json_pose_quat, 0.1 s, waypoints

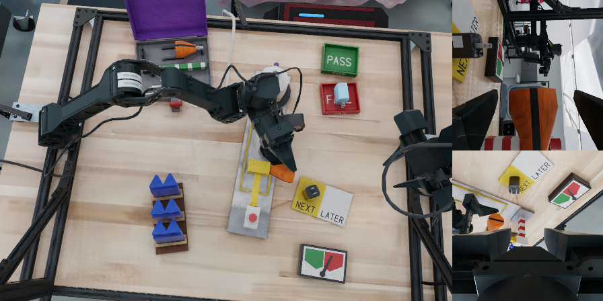R -81 -287 241, -24 52 -82, -91 -42 0, 41. L -62 -103 117, -87 -50 -3, -4 1 100, 74. Camera -258 27 964, 26 2 -97, 8 -100 0
{"right": {"position": [-0.081, -0.287, 0.241], "rotation": [0.161, -0.804, 0.514, 0.254], "gripper": 0.041}, "left": {"position": [-0.062, -0.103, 0.117], "rotation": [0.607, 0.617, -0.366, -0.341], "gripper": 0.074}}

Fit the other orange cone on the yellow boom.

{"right": {"position": [-0.081, -0.288, 0.240], "rotation": [0.159, -0.804, 0.513, 0.254], "gripper": 0.042}, "left": {"position": [-0.054, -0.098, 0.118], "rotation": [0.600, 0.624, -0.380, -0.326]}}
